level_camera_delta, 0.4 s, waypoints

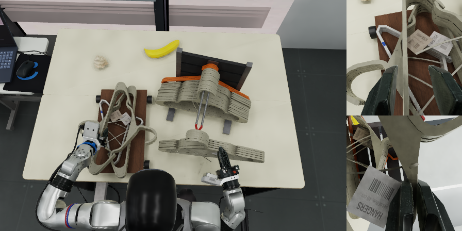R 162 851 220, -24 -11 96, 14 -99 -7, 4. L -273 948 329, 17 56 81, 98 3 -22, 35. Camera 1102, 0 93 38, 100 0 0

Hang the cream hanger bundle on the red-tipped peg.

R498517506495502500496 L489501496498498496501
